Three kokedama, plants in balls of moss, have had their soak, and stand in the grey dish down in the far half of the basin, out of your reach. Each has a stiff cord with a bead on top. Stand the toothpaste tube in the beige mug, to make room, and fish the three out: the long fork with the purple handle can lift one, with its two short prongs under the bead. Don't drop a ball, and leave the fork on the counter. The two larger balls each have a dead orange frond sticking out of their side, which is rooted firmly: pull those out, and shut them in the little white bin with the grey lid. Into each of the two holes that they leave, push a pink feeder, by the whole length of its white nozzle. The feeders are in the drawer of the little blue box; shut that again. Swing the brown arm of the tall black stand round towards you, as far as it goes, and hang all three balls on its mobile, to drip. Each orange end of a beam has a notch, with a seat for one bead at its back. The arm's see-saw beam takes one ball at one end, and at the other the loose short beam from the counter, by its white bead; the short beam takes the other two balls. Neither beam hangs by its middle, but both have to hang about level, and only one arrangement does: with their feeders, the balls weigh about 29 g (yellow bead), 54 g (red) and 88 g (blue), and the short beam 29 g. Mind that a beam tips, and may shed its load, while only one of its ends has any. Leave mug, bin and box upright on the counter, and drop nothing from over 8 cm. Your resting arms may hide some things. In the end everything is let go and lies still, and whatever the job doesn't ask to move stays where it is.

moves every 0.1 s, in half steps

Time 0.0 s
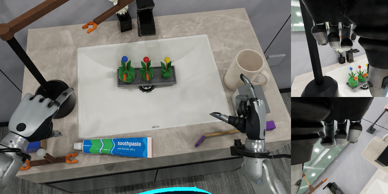C564 R547630312430507571447562442082e571637228 L447632300525583550529444578083e428608220

R479512492489498491500 L494494483486496501482
R457522484478494484500 L487488467472492503482
R417538467461488468493 L471478445453484505475
R390550459450484459493 L460466438447480507484
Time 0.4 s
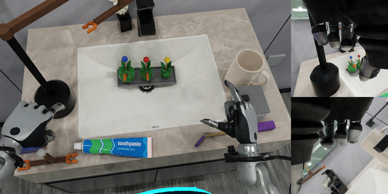C564 R538635308429527565458558430078e571637226 L443633292518593531525465590053e428605216

R374558451441484450493 L452484435447478509481
R371562449437484449500 L450502437449478511489
R371564447435486449495 L461524448459482510495
R373568443433486449500 L470532461467486507500
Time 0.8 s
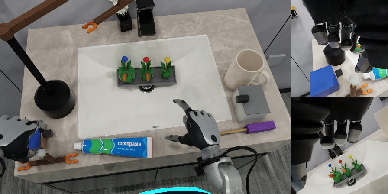C564 R513645300436567538483536408070e564640235 L436634282510599505515494599038e429603213

R381570442435488449500 L484522478482492502500
R393574441437490449500 L491510489492496501500
R419564449450494459500e389500545 L496504496
R444550462465496468500e410508493
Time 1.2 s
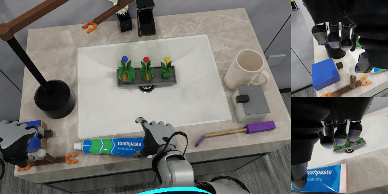C564 R494655291454589506497505400070e546640254 L435635280509600500513499599038e429603213

R476528483484498480500
R494508501497498488500
hold
R496496502
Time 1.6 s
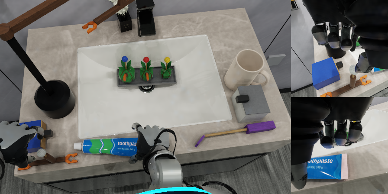C564 R493658290460592500497499400070e541641252 L435635280509600499513500599038e429603213

R496494504
R496494504
R496494502
hold
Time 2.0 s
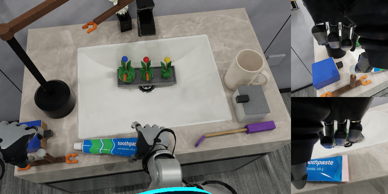C564 R493657290461592501497500400070e541641252 L435635280509600499513500599038e429603213

hold
hold
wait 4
R490522501 L500522498
R480544502 L501544494500498502500
